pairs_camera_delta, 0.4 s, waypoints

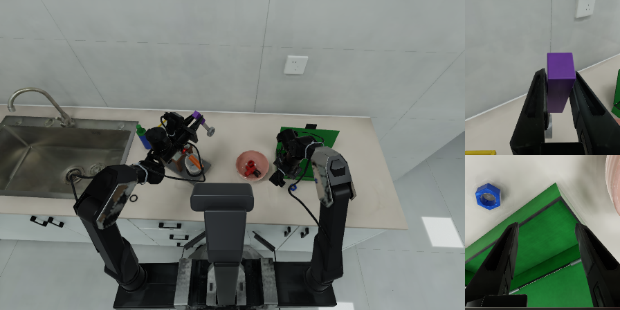R 214 69 998, -4 40 92, -74 -62 24, 46. L -121 -130 826, 56 -73 40, 83 48 -28, 18. Camera 981, 1 -52 -85

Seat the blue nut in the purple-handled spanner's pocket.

R: position x=+56 y=+35 z=-2 rotation rx=-7.5 ry=+6.9 rz=+9.3 grip=+1 | L: position x=+0 y=+0 z=+0 rotation rx=-0.1 ry=+0.0 rz=+0.0 grip=-18
